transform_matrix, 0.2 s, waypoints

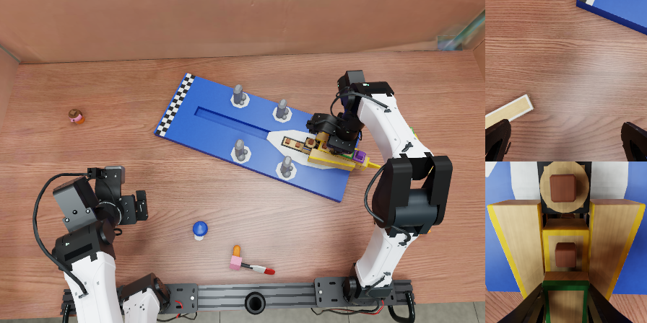R 375 -241 93, -4 1 -100, 91 -41 -4, 31. L 233 309 167, 57 1 -82, 1 -100 -1, 89. Camera 32 32 909, 36 -1 -93, -4 -100 0
right matrix: 0.412 0.910 -0.044 0.375 0.911 -0.412 0.009 -0.241 -0.009 -0.044 -0.999 0.093; gripper: 0.031
left matrix: 0.822 0.014 0.569 0.233 0.008 -1.000 0.013 0.309 0.569 -0.006 -0.822 0.167; gripper: 0.089

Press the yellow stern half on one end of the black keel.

right matrix: 0.403 0.915 -0.036 0.372 0.915 -0.403 -0.011 -0.243 -0.025 -0.029 -0.999 0.097; gripper: 0.018
left matrix: 0.822 0.013 0.569 0.233 0.007 -1.000 0.012 0.309 0.570 -0.006 -0.822 0.167
